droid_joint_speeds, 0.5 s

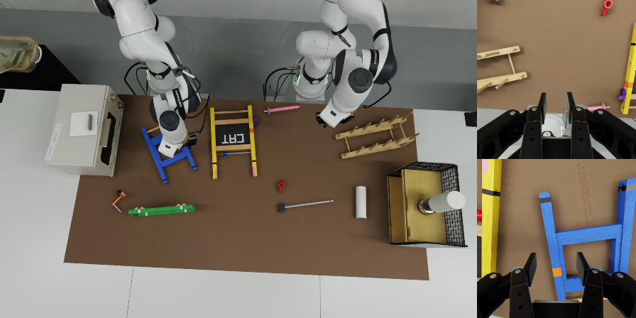R joints 35 -3 -15 -134 -3 128 3, 458 -220 102, -2 -2 -100, 33 -94 1, 55. L joints -6 -27 0 -126 1 97 -6, 405 368 307, 0 1 -100, 6 -100 -1, 29. Camera 875 42 1449, -27 -1 -96, -4 100 0

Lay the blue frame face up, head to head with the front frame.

[-0.12, -0.04, -0.12, -0.13, -0.03, 0.10, -0.33, 0.37, 0.00, 0.00, 0.00, 0.00, 0.00, 0.00, 0.00, 0.67]
